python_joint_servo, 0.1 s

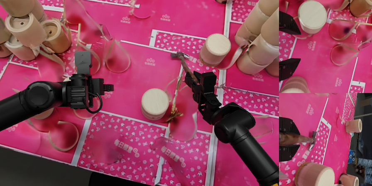R joints -36 -46 52 -92 -65 24 -20, 627 -181 126, 77 25 -58, 30 -95 -1, 25. L joints -71 61 -72 -119 149 23 85, 460 201 245, 30 6 -95, 19 -98 0, 62. Camera 214 5 1021, 31 5 -95, 14 -99 0
right.servo_j([-0.622, -0.796, 0.909, -1.611, -1.142, 0.413, -0.356])
right.gripper.move(0.025)
left.servo_j([-1.237, 1.067, -1.253, -2.068, 2.599, 0.395, 1.490])
left.gripper.move(0.062)

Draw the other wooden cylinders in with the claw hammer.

right.servo_j([-0.629, -0.780, 0.902, -1.592, -1.141, 0.407, -0.363])
right.gripper.move(0.000)
